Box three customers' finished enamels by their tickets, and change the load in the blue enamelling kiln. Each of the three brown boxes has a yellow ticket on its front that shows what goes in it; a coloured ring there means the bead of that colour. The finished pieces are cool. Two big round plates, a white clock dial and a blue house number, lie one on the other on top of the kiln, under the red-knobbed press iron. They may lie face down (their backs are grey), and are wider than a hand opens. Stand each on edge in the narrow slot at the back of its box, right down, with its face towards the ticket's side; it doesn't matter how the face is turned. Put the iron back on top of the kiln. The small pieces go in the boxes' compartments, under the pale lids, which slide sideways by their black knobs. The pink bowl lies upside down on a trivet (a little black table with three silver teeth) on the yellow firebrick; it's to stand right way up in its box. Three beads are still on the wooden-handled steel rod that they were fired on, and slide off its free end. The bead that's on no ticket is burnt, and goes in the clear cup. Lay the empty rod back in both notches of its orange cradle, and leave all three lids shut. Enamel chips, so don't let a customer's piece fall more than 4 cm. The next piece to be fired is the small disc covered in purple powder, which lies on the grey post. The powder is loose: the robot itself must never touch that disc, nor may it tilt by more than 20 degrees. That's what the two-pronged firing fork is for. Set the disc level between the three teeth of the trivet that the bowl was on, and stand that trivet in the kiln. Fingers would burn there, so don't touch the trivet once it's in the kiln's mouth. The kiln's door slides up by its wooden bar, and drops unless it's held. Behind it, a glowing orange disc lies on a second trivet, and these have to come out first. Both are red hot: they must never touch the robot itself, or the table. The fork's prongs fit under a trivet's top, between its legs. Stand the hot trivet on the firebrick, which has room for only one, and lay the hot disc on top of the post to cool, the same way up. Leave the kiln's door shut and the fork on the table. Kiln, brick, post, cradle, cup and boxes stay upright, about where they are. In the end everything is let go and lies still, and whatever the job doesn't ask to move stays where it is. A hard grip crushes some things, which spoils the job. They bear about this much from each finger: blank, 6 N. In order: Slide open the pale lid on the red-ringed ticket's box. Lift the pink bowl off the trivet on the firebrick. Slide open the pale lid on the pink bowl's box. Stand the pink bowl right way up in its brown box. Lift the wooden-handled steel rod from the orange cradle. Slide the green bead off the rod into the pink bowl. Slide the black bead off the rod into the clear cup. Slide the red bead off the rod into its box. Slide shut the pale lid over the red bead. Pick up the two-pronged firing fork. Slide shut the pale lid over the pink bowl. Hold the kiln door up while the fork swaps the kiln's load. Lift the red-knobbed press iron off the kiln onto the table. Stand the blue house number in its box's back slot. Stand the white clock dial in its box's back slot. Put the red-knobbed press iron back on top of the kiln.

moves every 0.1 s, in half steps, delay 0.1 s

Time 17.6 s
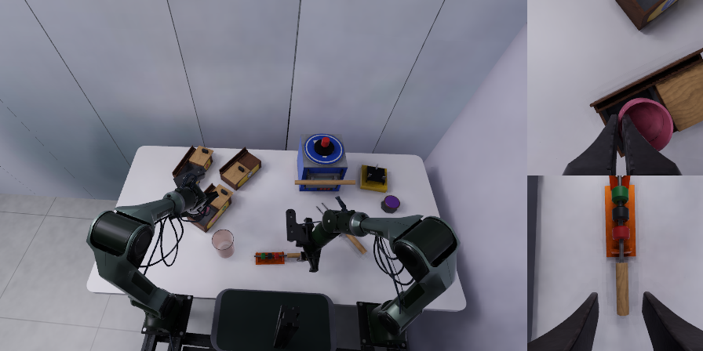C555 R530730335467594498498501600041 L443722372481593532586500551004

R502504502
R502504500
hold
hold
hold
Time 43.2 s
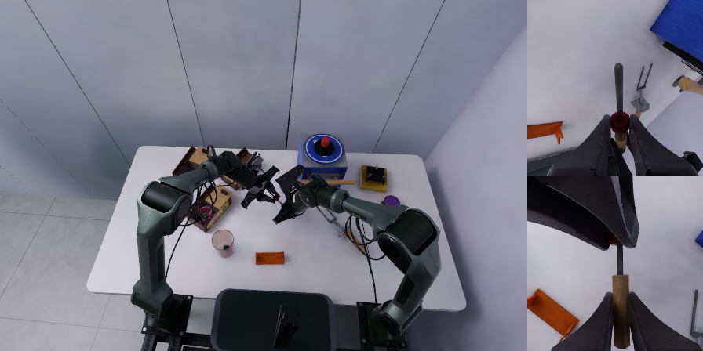C555 R521717366480595524577500564014 L512715378566575493565449557019

R496498502 L485502517
R496498502 L470502532
R496498502 L459502545
R496498502 L451502555
R496498502 L451502555
R496496502 L453500553
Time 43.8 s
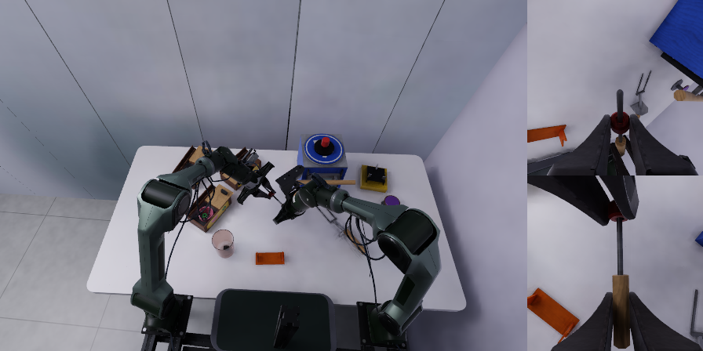C555 R521717366480595524577500564014 L508715383566575492564449558019

R496496502 L453500553
R496496502 L453500553
L448500557
L446500562
L414508562517514513490
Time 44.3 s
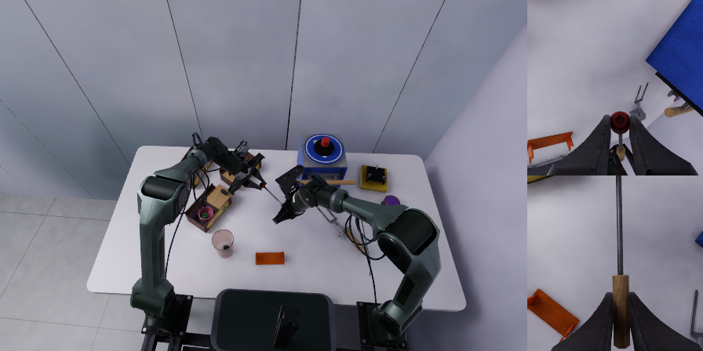C555 R521717366480595524577500564014 L500715392566575492564449558019

L386514559528526524490
R506502500 L363516551538542536490
R508504497 L355516545545550539490
R514518475498482498490 L352516541547554543490
R519534453500462498490 L350516542547554543490
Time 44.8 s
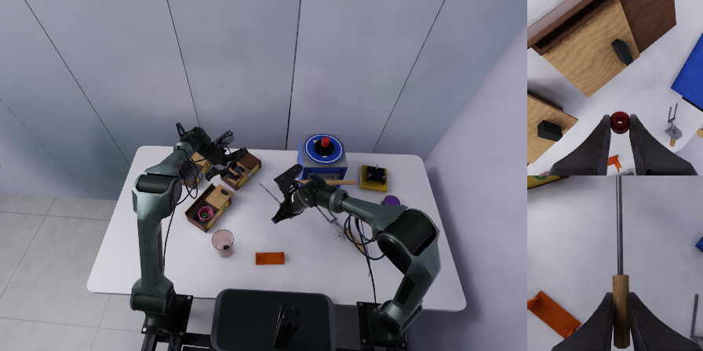C555 R520716366478594525575500566014 L477720403550587497583453532019

R520546431500446498490 L349512546549554545490
R521550425500440498490 L349508552553552545490
R519546427500440500490 L347504552553552545490
R517544427502440500490 L347504550553552545490
R517544427502440500490 L361500545547548541490
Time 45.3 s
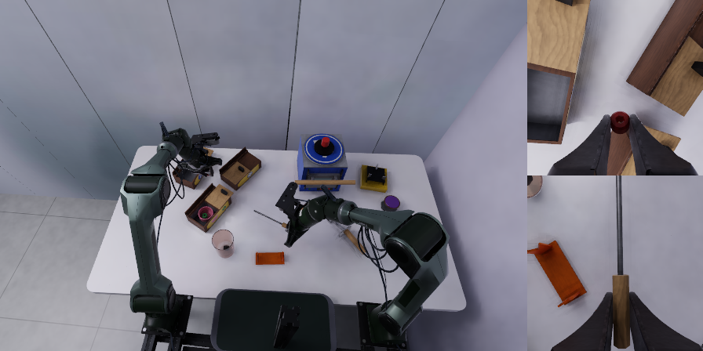C555 R523724352471594515545500589014 L448727411525596511596477486019

R519546427502440500490 L374498542542542537490
R519546425500440500490 L418490529528528524490
R517544425500440500490 L455484517517514515490
R513530449498462500490 L481480509508504505490
R510520471498480498490 L490480507506502504490
